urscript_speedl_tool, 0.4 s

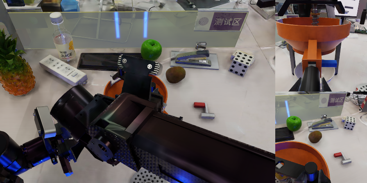R 26 371 313, 40 35 84, 91 -8 -40, 13. L -115 477 291, 88 -4 48, 48 1 -88, 20. Camera 604, 0 76 65, 100 0 0

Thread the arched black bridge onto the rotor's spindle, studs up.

speedl(in_tool([-0.001, -0.003, 0.000, 0.00, 0.00, 0.00]), a=5) # right
rq_move(255) # right
speedl(in_tool([0.000, 0.000, 0.000, 0.00, 0.00, 0.00]), a=5) # left
rq_move(255) # left
